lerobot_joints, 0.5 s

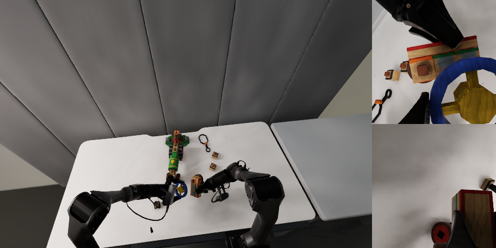R joints 3 104 -42 61 53 110, 252 -128 93, -6 67 -74, -40 66 64, 31. L joints -34 103 -42 68 -38 19, 259 -26 119, 16 -82 -55, -70 30 -65, 78. Camera -75 -47 1007, 65 -4 -76, -9 -100 -3
{"right_j1.pos": 2.9, "right_j2.pos": 103.6, "right_j3.pos": -42.3, "right_j4.pos": 61.4, "right_j5.pos": 52.5, "right_j6.pos": 110.4, "right_grip.pos": 31, "left_j1.pos": -33.6, "left_j2.pos": 102.9, "left_j3.pos": -42.3, "left_j4.pos": 67.8, "left_j5.pos": -37.6, "left_j6.pos": 19.4, "left_grip.pos": 78}

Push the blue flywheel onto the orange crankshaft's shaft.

{"right_j1.pos": 2.7, "right_j2.pos": 105.1, "right_j3.pos": -40.9, "right_j4.pos": 62.1, "right_j5.pos": 53.0, "right_j6.pos": 111.6, "right_grip.pos": 0, "left_j1.pos": -34.3, "left_j2.pos": 105.2, "left_j3.pos": -43.6, "left_j4.pos": 65.7, "left_j5.pos": -38.1, "left_j6.pos": 20.5, "left_grip.pos": 38}
